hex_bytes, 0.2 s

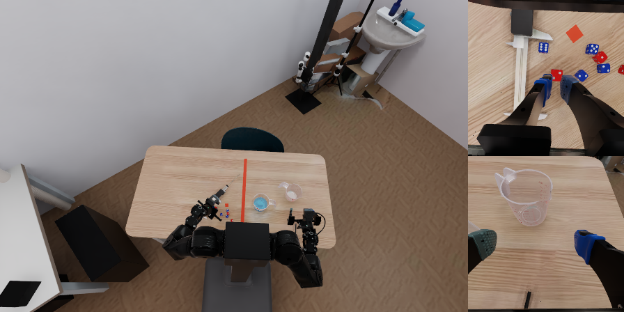R 361 1247 341, 2 49 87, 100 -1 -2, 95. L -107 1303 362, 30 89 34, 77 -1 -64, 13. Camera 1347, 0 88 47, 100 0 0

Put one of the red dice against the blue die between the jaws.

8008008008008008000118067C78437DF80682DEB7
